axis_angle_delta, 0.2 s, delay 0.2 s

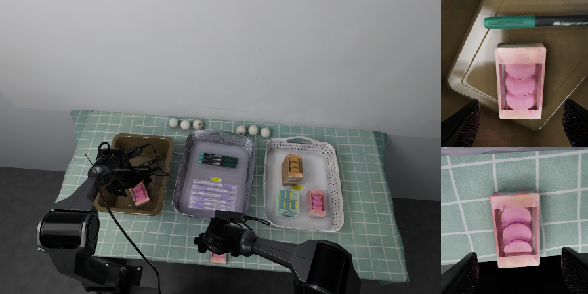R 119 0 73, 0 -1 -100, -3 -100 1, 70. L 289 302 75, 0 1 -100, 52 -85 -1, 71. Camera -30 0 980, 49 2 -87, 8 -100 2

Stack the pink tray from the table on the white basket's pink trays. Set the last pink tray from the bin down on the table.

right position: 0.6 -0.1 -5.2; rotation: 0.98 0.05 0.20 0.7; gripper: 7.2
left position: 0.3 0.1 -4.9; rotation: 0.97 0.20 0.17 0.2; gripper: 7.2
